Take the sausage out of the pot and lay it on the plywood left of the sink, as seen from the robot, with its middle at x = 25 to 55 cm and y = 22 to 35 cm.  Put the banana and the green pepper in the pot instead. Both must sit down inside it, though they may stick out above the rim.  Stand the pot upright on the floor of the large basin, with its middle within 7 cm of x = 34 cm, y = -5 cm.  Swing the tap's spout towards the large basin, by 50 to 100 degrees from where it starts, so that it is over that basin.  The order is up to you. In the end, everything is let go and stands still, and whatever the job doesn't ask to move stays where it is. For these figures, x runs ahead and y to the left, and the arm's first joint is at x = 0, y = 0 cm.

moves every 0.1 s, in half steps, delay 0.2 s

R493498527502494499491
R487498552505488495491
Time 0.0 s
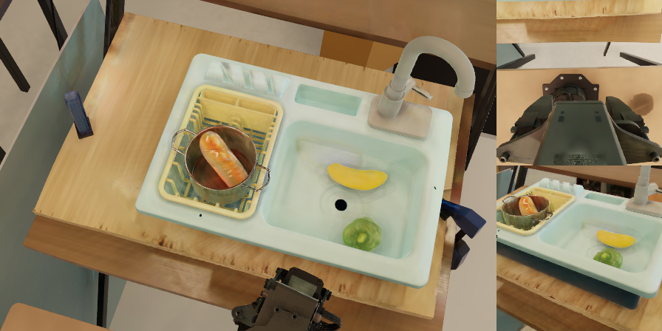C564 R512650272503600501404503528056

R472508588508470494495
R463522608510458494500
R457532615510446492500
R457538613511442490500
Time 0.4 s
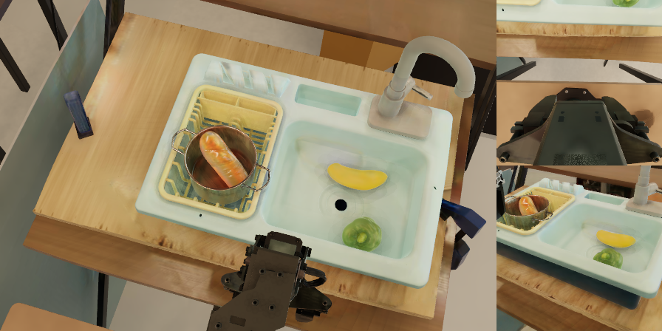C564 R507652290506599509401505512048

R457540613513440491500
R456540611513442491500
R458546611513444491500
R458548611513446491500
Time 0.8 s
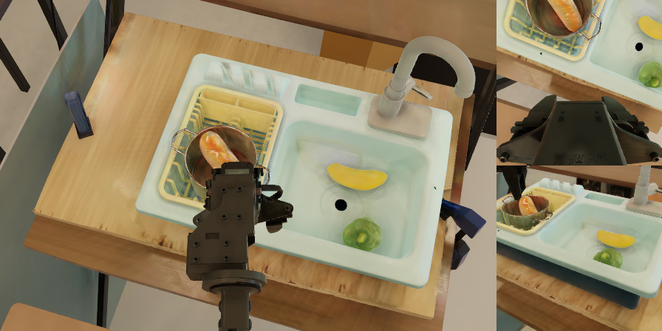C564 R501658310506598520403510480048

R460550601508456494500
R460548595507464496500
R469544568505476497500
R479538544502486499500
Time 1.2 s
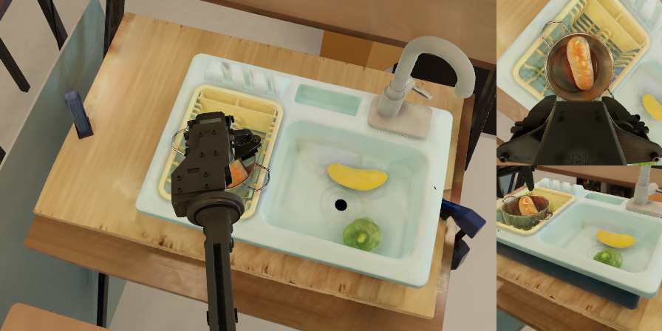C564 R495666331503595530414518453048

R489520520500490500500
R494506509
R495500503
hold
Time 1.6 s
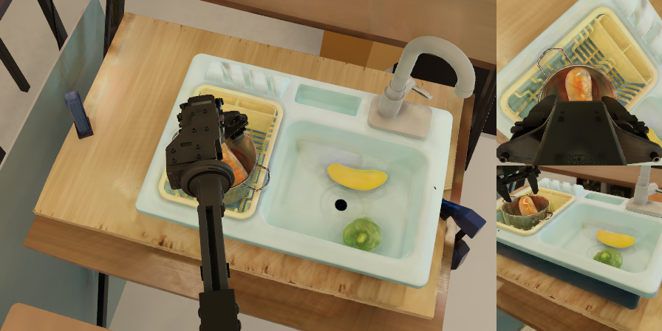C564 R493671336502595531416518448048

R496500499
R496500501
hold
hold
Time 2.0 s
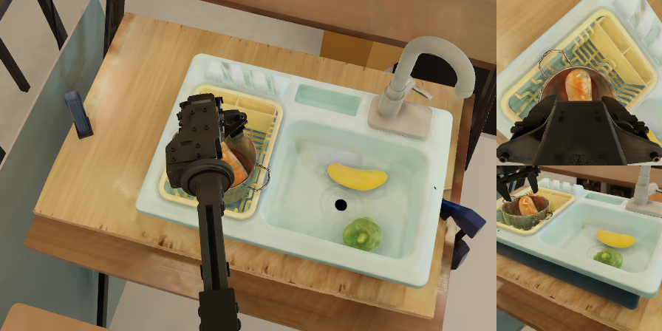C564 R493671336502595531417518448048

R503524503500502500500
R509550506
R508556510
R508558508494502499500
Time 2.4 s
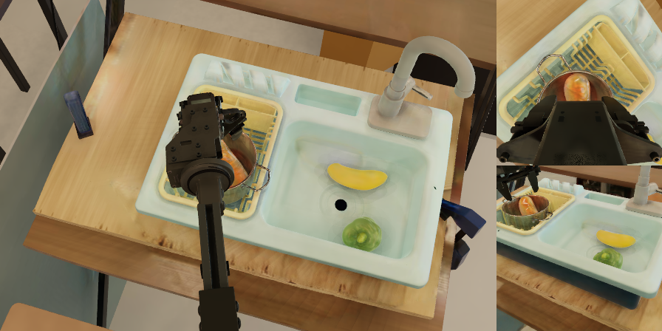C564 R492673339501594534417520448048

R506544508
R505532503
R504520499496502499460
R504512499498502500460
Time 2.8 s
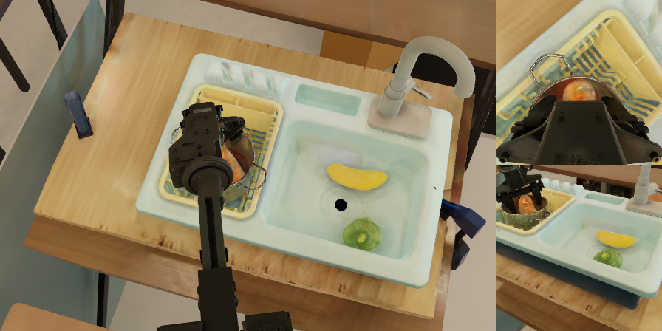C564 R492681340501595532417519447041

R505506497498502500466
R505504497498502500468
R505506497498502500469
R505506497498502500469
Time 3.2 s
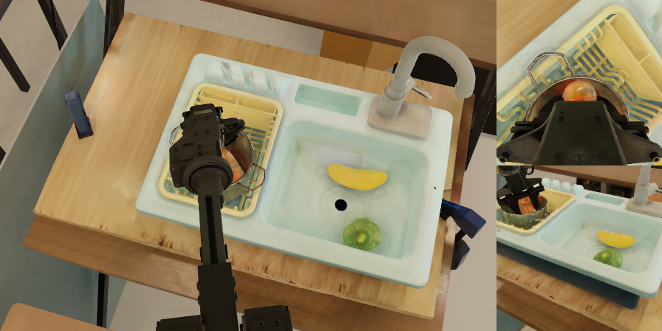C564 R492682341501595532417519447032

R505506497
R504504499
R504504499
R504502499
hold
R496464501500498500490
R491428502502498500490
R472412505494506499490
R455398516491514496490
R415418520484518496490
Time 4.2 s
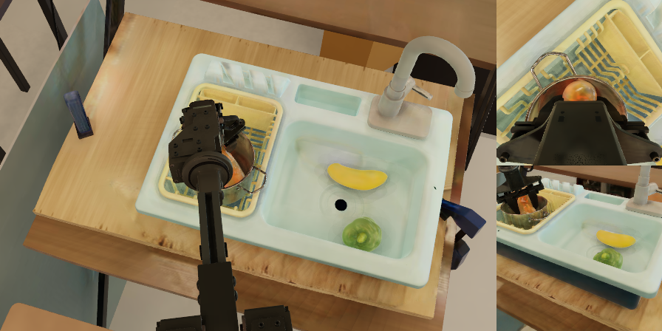C564 R492676340502597525415515449032

R380452520476520498490
R364506518467520500490
R365540514463522501490
R385576508461524501490
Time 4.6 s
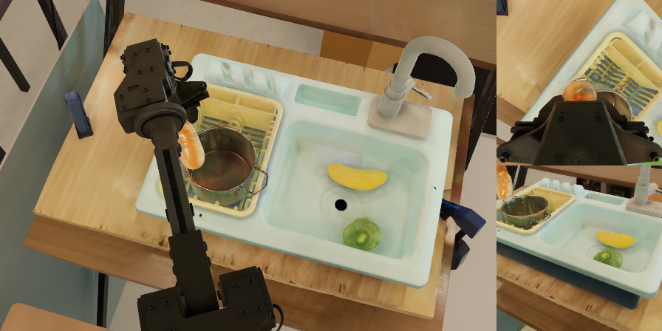C564 R474664343507599509407510464032

R406596505463524499490
R436612501466522498490
R457616500469520499490
R477598501479516501490
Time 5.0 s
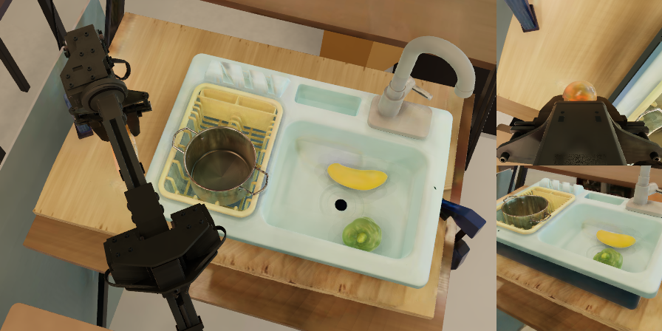C564 R456685344506597479401502484032

R493580502487510501490
R498546501496506501490
R494526500
R495508503
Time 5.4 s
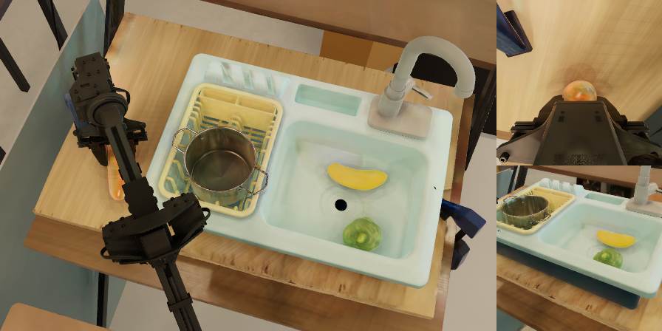C564 R454698344505595469401502489032

R496506501
R493506502
R493506502
R496506501
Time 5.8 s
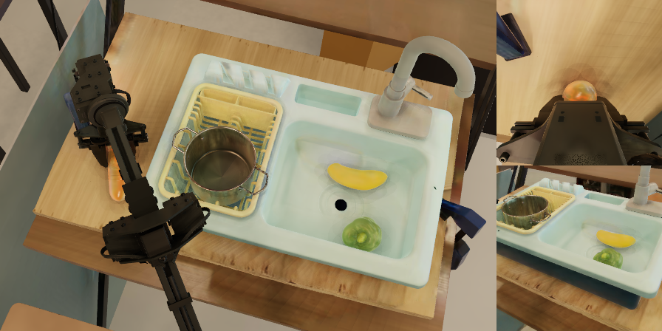C564 R454698344505595470401502489032

R495506503
R495506503
R496504501
R496504501502500500515
R496506501500500500515
R496506501501500502513
R499496496
R497496497
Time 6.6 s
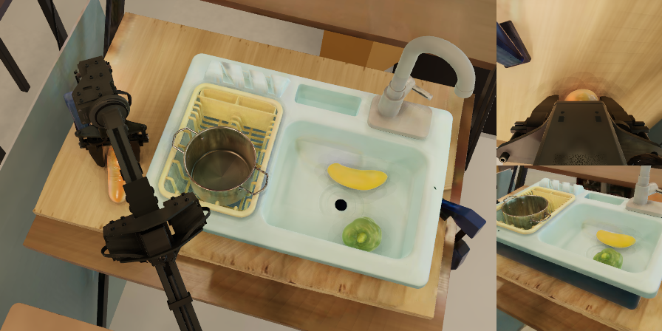C564 R454700345504596471401501490045

hold
hold
R502458500502494499500
R505420503504490499500
R524388502508482502500
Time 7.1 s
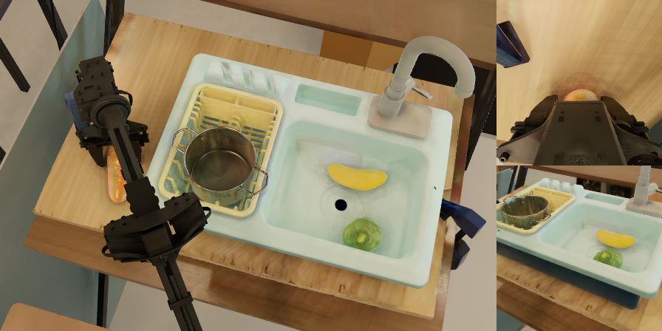C564 R455698344505595468401501489046

R541372500512474503500
R571376497519466505500
R592394496521462507500
R618414490519462507500
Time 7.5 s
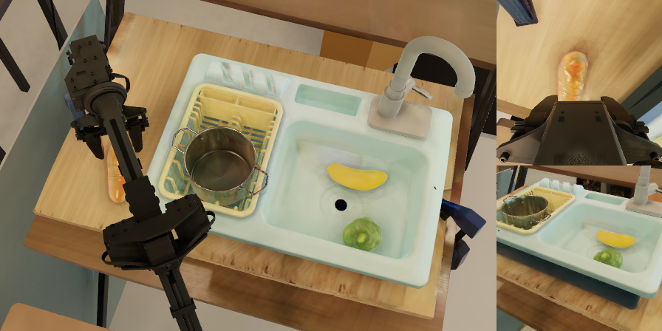C564 R460681342509596472405500469046

R629428489521460507500
R634444482519456505500
R636454482519456505500
R637468480519456505500
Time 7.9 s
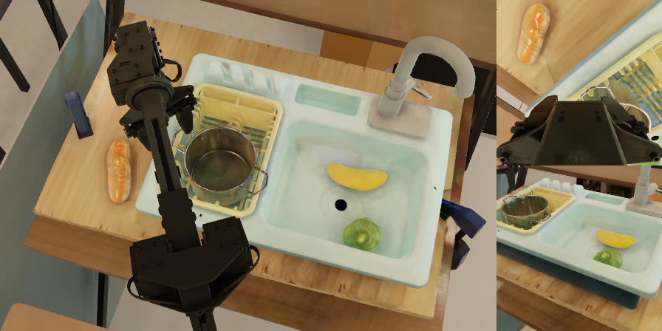C564 R486670340510598486424499436046

R639476479519456505500
R638486477519458505500
R635494480519462507500
R635512480515466506500
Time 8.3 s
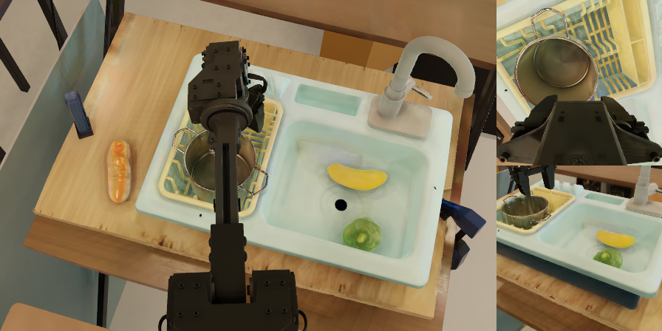C564 R512669337508600500452504412046

R633528479511468505500
R618540480509476504500
R607544483510484502500
R568544490506490501500
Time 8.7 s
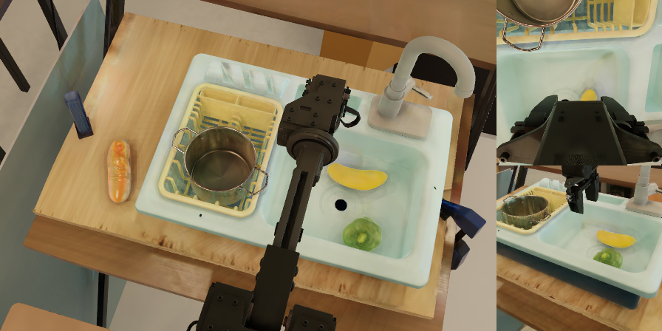C564 R533674335504600509473510404046

R539540493501496502500
R515518499
R506502501
R506494500
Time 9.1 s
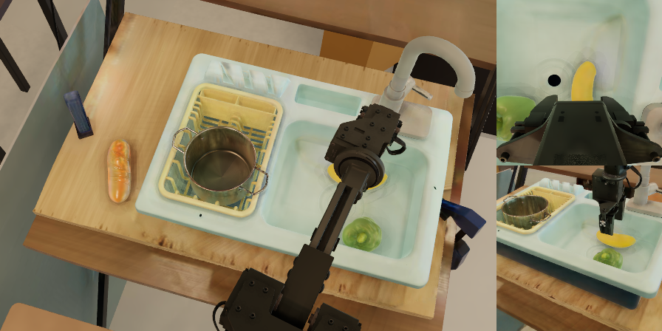C564 R541682333501599510478510403046

R506492501
R506494501
R506492501
R504494501
R502496500
R502496500
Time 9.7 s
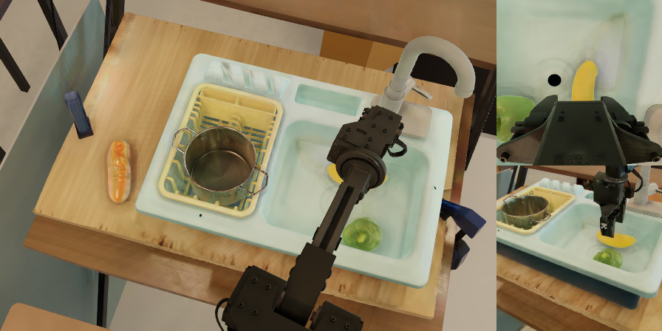C564 R542683333501599510478510403046

hold
R503516505502498499500
R502534507
R503546505502498500500
R500554502
R499544498
